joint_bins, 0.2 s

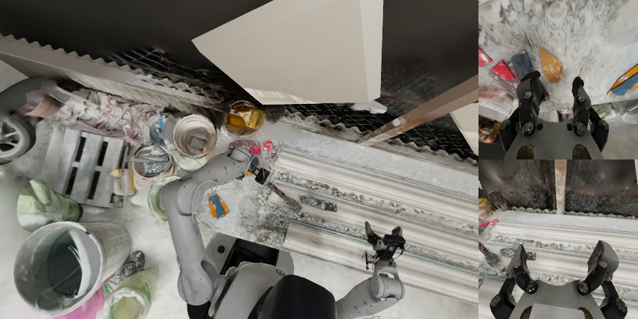R joints -87 -76 121 -128 -48 -27 61, 451 -343 237, 92 26 -28, 27 -96 0, 120. L joints -29 -53 57 -87 30 -42 -16, 433 264 56, -2 -14 -99, -99 11 0, 56. Camera 287 221 1438, 14 6 -99, 41 -91 0

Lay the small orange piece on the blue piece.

128 128 128 128 128 128 128 255 130 124 127 132 121 129 125 119
